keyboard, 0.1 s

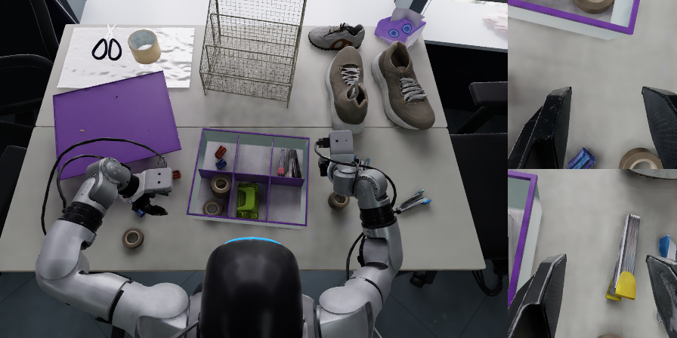R 211 770 378, 7 74 66, 100 -9 0, 51. L -200 766 258, 48 88 -5, 10 -11 -99, 43. Camera 851, 1 91 41, 100 -1 0

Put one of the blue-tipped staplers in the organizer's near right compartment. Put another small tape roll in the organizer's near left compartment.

R> d12 f2 s4 e1 L> a12 f3 s6 i1 e1
